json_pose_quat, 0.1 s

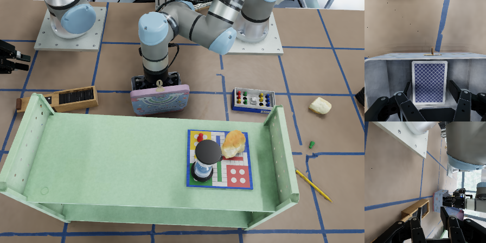R 305 -420 136, -17 85 -50, -10 49 87, 40. L 342 -7 18, 1 0 -100, -17 98 0, 76. Camera 889 38 807, -49 5 -87, 1 100 5
{"right": {"position": [0.305, -0.420, 0.136], "rotation": [0.050, 0.086, -0.862, -0.497], "gripper": 0.040}, "left": {"position": [0.342, -0.007, 0.018], "rotation": [0.005, -0.087, 0.996, 0.002], "gripper": 0.076}}

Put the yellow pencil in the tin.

{"right": {"rotation": [0.050, 0.085, -0.862, -0.497]}, "left": {"position": [0.342, -0.005, 0.064]}}
